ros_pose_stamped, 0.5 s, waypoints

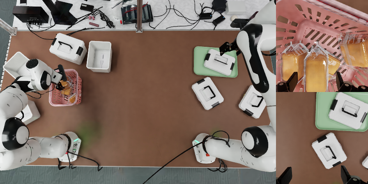R 528 -516 477, -7 -1 -100, 0 -100 1, 89. L 431 583 129, -9 -3 -100, -91 -39 10, 73. Camera 142 -3 1302, 19 0 -98, 1 -100 0
right_pose: {position: {x: 0.5281, y: -0.5157, z: 0.4772}, orientation: {x: 0.999, y: 0.001, z: -0.036, w: 0.007}}
right_gripper: {position: 0.0887}
left_pose: {position: {x: 0.4312, y: 0.5827, z: 0.1295}, orientation: {x: 0.834, y: -0.550, z: -0.031, w: 0.039}}
left_gripper: {position: 0.0733}

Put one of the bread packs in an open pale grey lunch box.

right_gripper: {position: 0.0888}
left_pose: {position: {x: 0.4301, y: 0.5863, z: 0.1116}, orientation: {x: 0.828, y: -0.559, z: -0.029, w: 0.040}}
left_gripper: {position: 0.0732}
